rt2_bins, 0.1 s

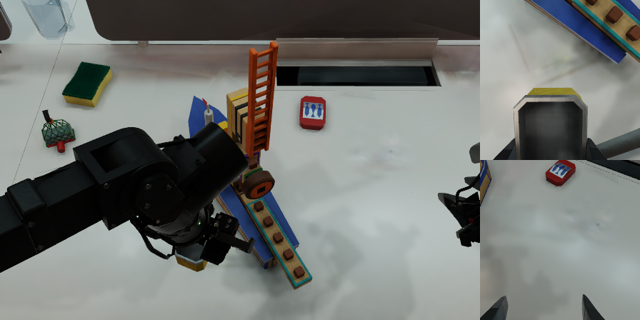R 323 -306 189, 65 40 -64, 53 -85 1, 51. L 254 57 169, 25 -9 -96, -37 -93 -1, 45. Camera -3 -8 719, 57 2 -82, 3 -100 0

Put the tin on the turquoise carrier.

0 128 128 128 128 128 128 106 126 117 129 128 128 114 255
